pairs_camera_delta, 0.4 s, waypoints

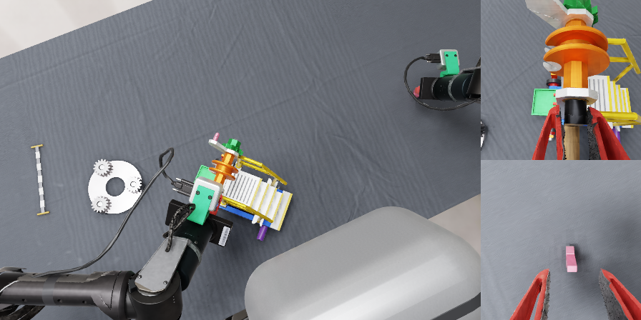R 480 -177 927, 1 -18 98, 100 1 -1, 38. L -52 70 660, 25 -48 84, 93 35 -8, 16. Camera 923, 0 -23 -97

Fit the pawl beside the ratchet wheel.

R: position x=-1 y=-5 z=+25 rotation rx=+0.0 ry=-0.1 rz=-0.1 grip=+1 | L: position x=+0 y=+0 z=+0 rotation rx=-0.1 ry=-0.1 rz=+0.0 grip=-16
